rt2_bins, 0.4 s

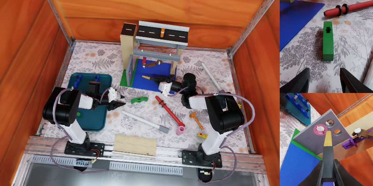R 376 -42 147, 38 92 -13, 58 -12 81, 14. L 280 136 43, 24 -89 -39, -97 -26 -1, 41. Camera -135 19 940, 47 2 -88, 8 -100 2

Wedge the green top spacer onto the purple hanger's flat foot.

0 129 128 128 128 128 128 255 128 128 128 128 129 128 138
